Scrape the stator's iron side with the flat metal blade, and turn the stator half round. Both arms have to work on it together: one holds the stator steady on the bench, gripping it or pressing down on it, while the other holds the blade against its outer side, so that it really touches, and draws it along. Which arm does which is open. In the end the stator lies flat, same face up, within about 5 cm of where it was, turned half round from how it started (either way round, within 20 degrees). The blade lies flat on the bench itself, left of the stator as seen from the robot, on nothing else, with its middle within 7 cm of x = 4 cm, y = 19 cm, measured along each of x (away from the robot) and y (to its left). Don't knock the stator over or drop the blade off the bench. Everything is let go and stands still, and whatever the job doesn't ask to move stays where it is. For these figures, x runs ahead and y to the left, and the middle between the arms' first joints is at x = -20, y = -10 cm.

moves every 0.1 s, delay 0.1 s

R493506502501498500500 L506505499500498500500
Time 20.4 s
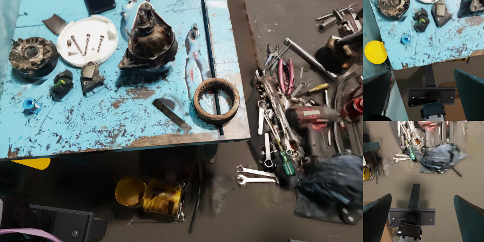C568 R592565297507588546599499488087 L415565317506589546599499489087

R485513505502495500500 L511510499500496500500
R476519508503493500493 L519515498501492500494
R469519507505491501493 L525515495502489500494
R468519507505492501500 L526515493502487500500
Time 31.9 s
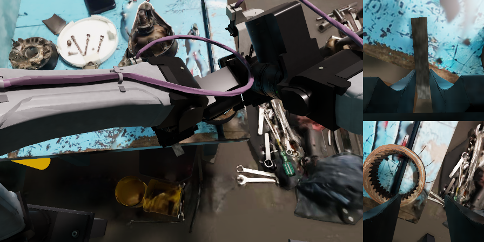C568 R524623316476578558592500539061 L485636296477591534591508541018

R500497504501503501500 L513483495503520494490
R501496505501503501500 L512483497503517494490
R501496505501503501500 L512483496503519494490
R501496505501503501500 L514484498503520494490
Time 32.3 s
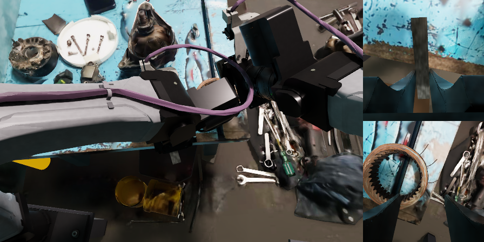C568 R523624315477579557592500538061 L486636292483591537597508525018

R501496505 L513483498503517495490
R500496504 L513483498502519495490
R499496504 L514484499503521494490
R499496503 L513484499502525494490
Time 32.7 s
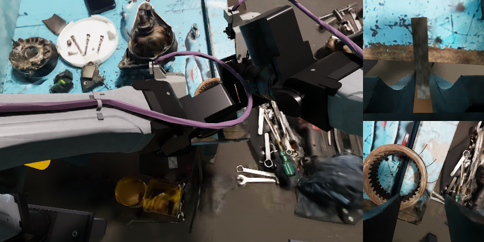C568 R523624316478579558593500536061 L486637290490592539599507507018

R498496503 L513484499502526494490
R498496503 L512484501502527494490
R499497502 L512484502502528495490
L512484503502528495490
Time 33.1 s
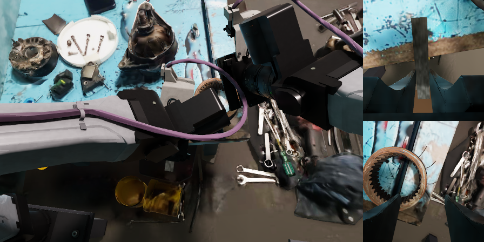C568 R523624316477578558593500536061 L486638289502592538598505483018

L512484504502528495490
L512484504502528494490
L512485505502528494490
L511484506502520494490
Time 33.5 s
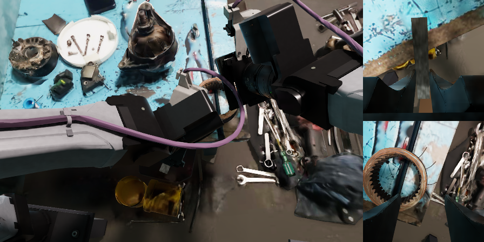C568 R523623317477578558593500536061 L487638287512593535590504457018

L511484506502513495490
L512484506502507494490
L512484506502503494490
L512484506501502493490
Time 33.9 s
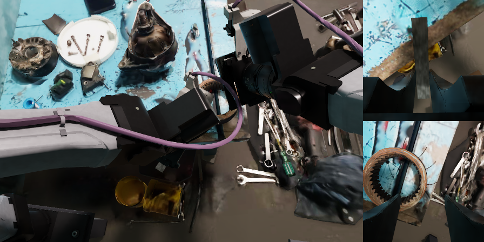C568 R523623317477578558593500536061 L487638287516593533584505445018

L512484506501501493490
L511485507502500493490
L510487507503499495490
L508491506502499497490
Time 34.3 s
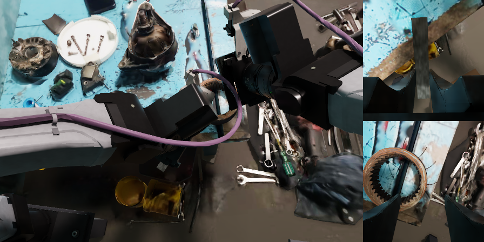C568 R523623317477578558593500536061 L488636287520593532583502444018

L506494505
L506494504
L504496503
L501498502
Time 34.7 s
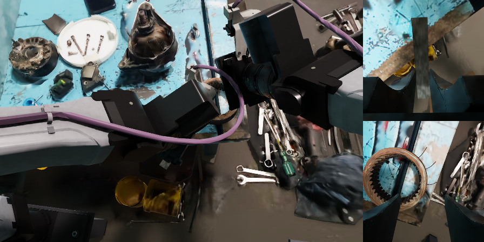C568 R523623317477578558593500536061 L490634288522592533583500444018

hold
hold
hold
R498508505 L501501502
R496517511 L503501504
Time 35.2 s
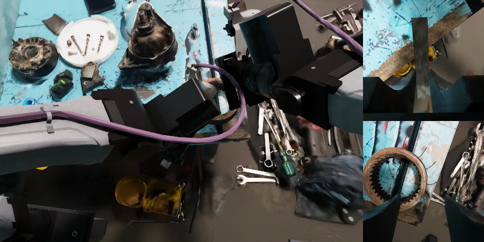C568 R523624317477578558593500536061 L490634289522592533583500444018

R496525513 L505501505499500501490
R497526510 L504503504
R499519506 L502507502498501503490
R501516503 L501509500498501503490
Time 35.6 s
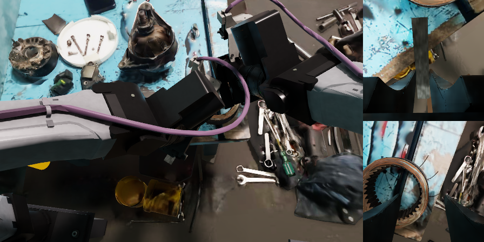C568 R521630320477578559593500536061 L492632291523591534583499445018

R502516502 L501509500498501503490
R503517501 L501508500498501503490
R504518498 L501508500498501503490
R505515496 L500508500498502502490
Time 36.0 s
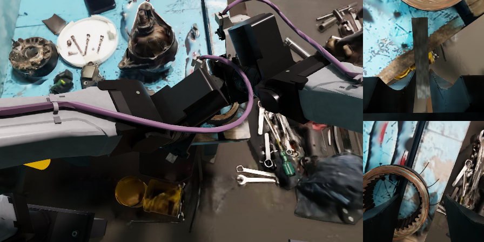C568 R520632322477577560593500536061 L493632291523591534584500445018

R505513495 L499508499498502502490
R505511495 L499508498498502502490
R505512494 L499508497498502502490
R505512494 L499508497498502502490
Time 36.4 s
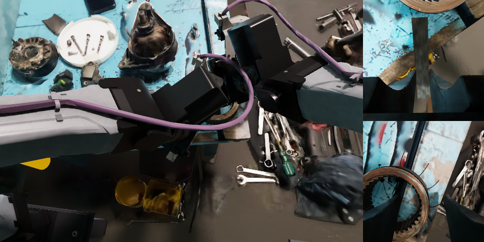C568 R520633323477577560593500536061 L493632292522591534584500445018

R505512494 L499507497
R505511493497500499460 L500505498
R504509494498500499460 L500503499
R502504497499500499460
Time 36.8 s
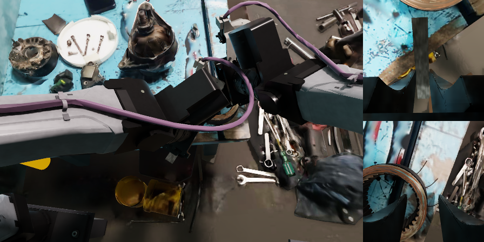C568 R521635322478578559593500536032 L493634291521592532583501444018

R501502499500500500478
R502501499500500499484
R502501499500500499484
R502501499500500499484
R501502499 L502500502
R500502498 L503500505
R500503498 L504500506
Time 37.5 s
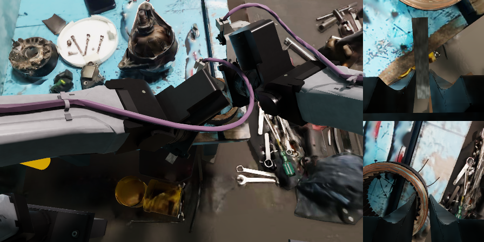C568 R521635322477578558593500537017 L493634291521592532583501444018

R499503498 L505498507
R498504497 L506497506
R499504496 L505496504
R499504497 L503497503
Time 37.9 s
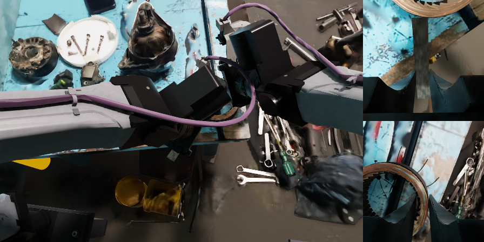C568 R521635322477577559593500537017 L494635293520593532583501444018

R500504497 L502497502
R500504497 L502497502
R500504497 L502497502
R501504497 L502497502
R501504497 L502497502
R501504497 L502497502
R501504497 L502497502
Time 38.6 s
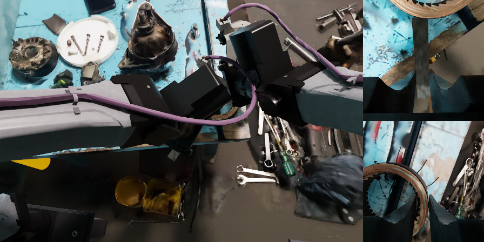C568 R521635322477577559593500536017 L494635293521593531582500443018

R501504497 L502498502
R501504497 L501498502
R501504497 L501498502
R501504497 L501498502
R501504497 L501498502
R501504497 L501499502
R501504497 L501499502
R501504497 L501499502
R501504497 L501499502
R500504497 L501499502
R500504497 L501499502
R500504497
R500504497
R500503497
R500504497
R500503497
R500503497 L497499506501504500490
R500503497 L493499511501508500490
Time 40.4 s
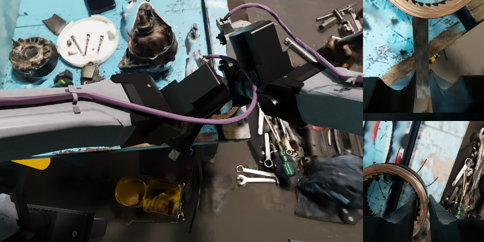C568 R521635322478577560593499536017 L494634293521593531582500443018

R500503497 L490499515500511500490
R499503497 L487499517501513500490
R498503496 L486499517501514500490
R497503496498497501490 L485499518502515500490
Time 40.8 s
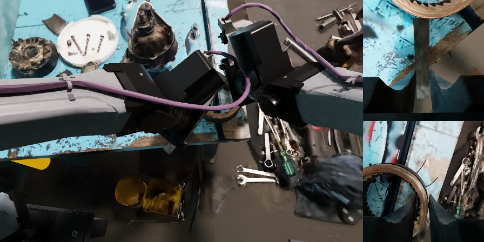C568 R522635323480576561594498533017 L492634296524593526576499435018

R496503495498497501490 L485499519503515500490
R495503495498497502490 L488499514501516499490
R495503495497497502490 L492500508499518498490
R495503495497496502490 L494500507498519498490
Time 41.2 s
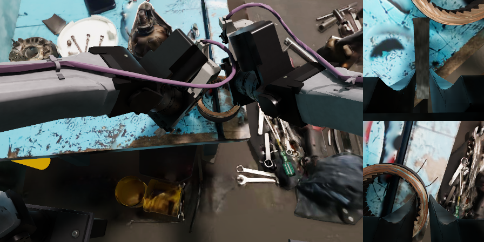C568 R522635323481576562595497532017 L488634305526592528568503427018

R494502496498496502490 L494503501495520500490
R494502496498496502490 L496505499494521500490
R494502496498497502490 L496508498493521501490
R494502496498497502490 L494512495492521501490
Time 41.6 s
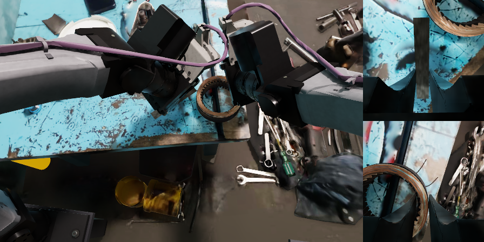C568 R522635323481576562595497532017 L487631314532591528557505418018

R494502496498497502490 L492512482492513501490
R494502496498497502490 L489511468492505500490
R494502496498497502490 L493511455491495500490
R494502496498497502490 L495511447491488500490
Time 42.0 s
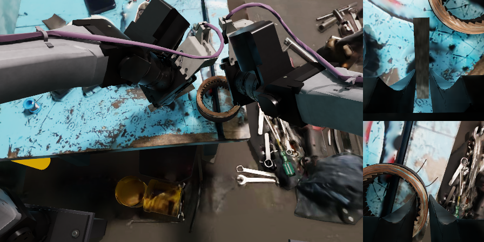C568 R522635323481576562595497532017 L485632315533591525551505414018

R494502496498497502490 L502509446492482499490
R494502496498497502490 L504509449493479500490
R494502496498497502490 L505510453493477500490
R494502496498497502490 L510510454492477499490
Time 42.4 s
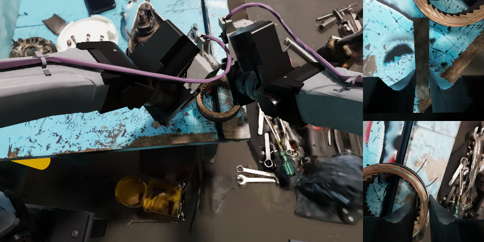C568 R522635323481576562595497532017 L488632307529591531564506424018

R494502496498497502490 L515509453491478498490
R494502496498497502490 L521509454491479497490
R494502496498497502490 L520509465491485497490
R494502496498497502490 L515508479492491497490
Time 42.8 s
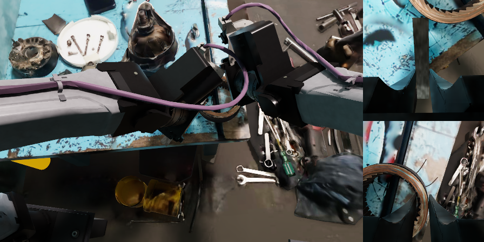C568 R522635323481576562594497533017 L492632299520591536579506439018

R494502496498497502490 L504505491494499497490
R494502496498497502490 L498503496495507497490
R494502496498497502490 L495503499495512498490
R494502496498497502490 L492503502496515498490
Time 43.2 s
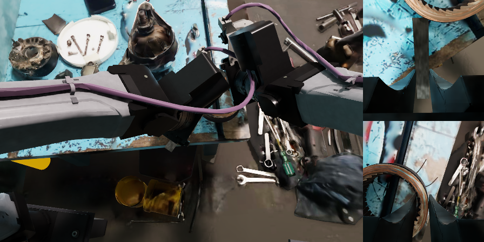C568 R523635323481576562594497533017 L492633298520592534581504442018

R494502496498497502490 L491503505497517498490
R494502496498497502490 L490502506498518498490
R494502496498497503490 L490502506498518498490
R493502495498497503490 L491501506498518498490
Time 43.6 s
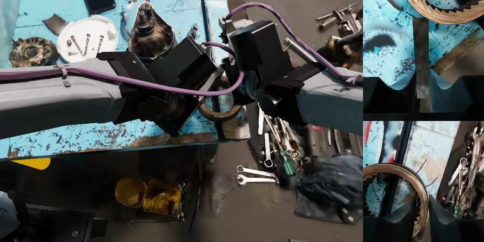C568 R523635323481576562594496533017 L490634302524593529573503431018

R493502495498497503490 L492501506498518498490
R493503495497497502490 L493502505497519498490
R493503495497497502490 L494504498495520499490
R493502495498497503490 L497504496494519499490
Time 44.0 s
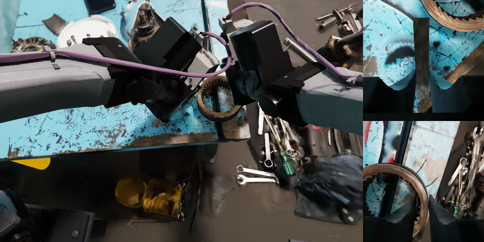C568 R523635323481576562594496533017 L487633310528591529564505423018

R493502495498497503490 L498507493494517499490
R493502495498497503490 L499509488493513500490
R493502495498497502490 L497512486492511501490
R493502495497497502490 L498511487492511501490
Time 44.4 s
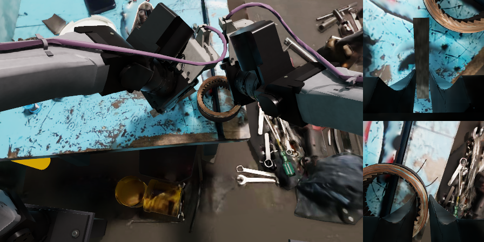C568 R523635323481576562594496533017 L487631314532591527554505416018

R493502495498497503490 L497511489492511501490
R493502495498497503490 L497511489491511501490
R493502495498497503490 L497511486491510501490
R493502495498497503490 L498511482491508500490
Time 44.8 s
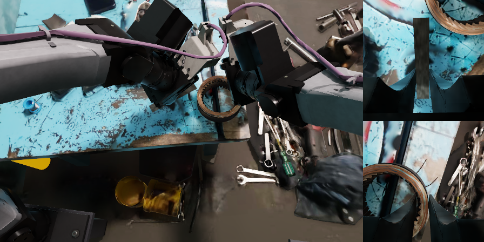C568 R523635323481576562594496533017 L486631316533591525549506413018

R494502495497498502490 L498511480492506500490
R494503495497498502490 L498511479491505500490
R493502496498498503490 L497511479491504500490
R493502496498497503490 L498511480491504500490
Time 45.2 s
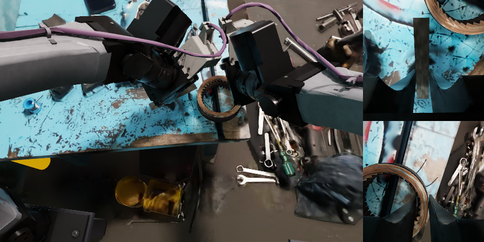C568 R523635323481576562594496533017 L487631317534591523546505411018

R493502495498497502490 L498511482493503500490
R493502495498497502490 L497510485494502501490
R493502495498498503490 L497510486495502501490
R494502495498498503490 L497508489496501501490
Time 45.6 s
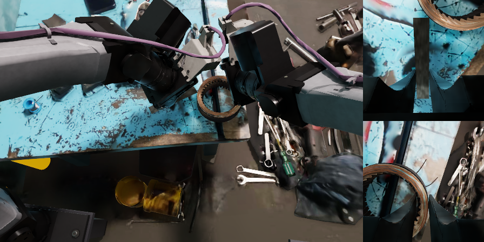C568 R523635323481576562594496533017 L486632314535592519545502411018

R494502495498498503490 L498506493
R494502495498498502490 L498503498
R494502495497498502490 L498501500
R494502495498498503490
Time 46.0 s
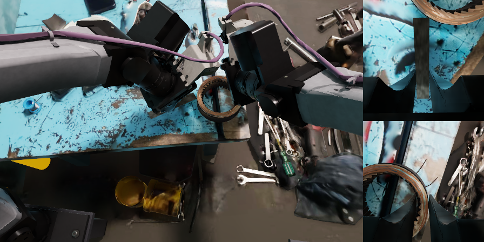C568 R523635323481576562594496533017 L486634312535592516544499410018

R493502496498498503490
R494502495498498502490
R494502495498498502490 L497500498502499498490
R494502495498498503490 L495500495503498495490
R494502495498498503490 L498497487504491495490
R494502495498498502490 L504487482504485495490
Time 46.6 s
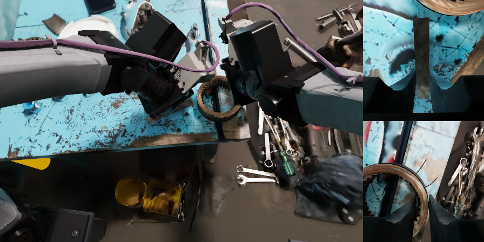C568 R523635323481576562594496533017 L484638309535593515544498410018

R494503495498498502490 L511483480504480495490
R493503495498498503490 L514485481504476496490
R493503495498498503490 L515487485504474497490
R493503494497498502490 L517488487504472497490
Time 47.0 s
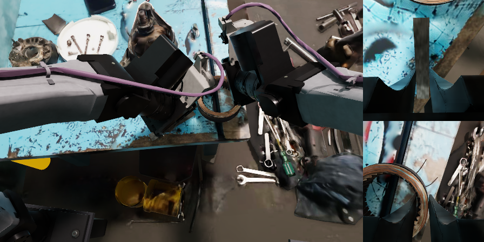C568 R523635323481576562594496533017 L486637300533592521556498417018

R493504494497498502490 L519487491505471496490
R492503495498498503490 L521487493505471496490
R492503494498498503490 L517487502504477497490
R492504494498498502490 L515487511505484496490
